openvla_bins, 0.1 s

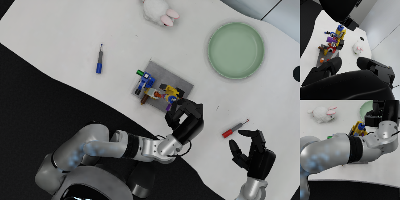R 238 100 1073, -60 -66 45, 50 -75 -44, 28, tips -10 56 134, -11 92 132, -47 33 64. L 80 5 1076, -32 -81 50, 95 -26 18, 15, tips 4 70 123, 6 92 129, 44 39 55. Camera 1392, 0 -7 -100

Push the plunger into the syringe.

128 128 128 128 128 128 92 128 128 128 128 128 128 128 128 128 127 128 130 128 128 128 0 128 128 128 128 128 128 128 128 128
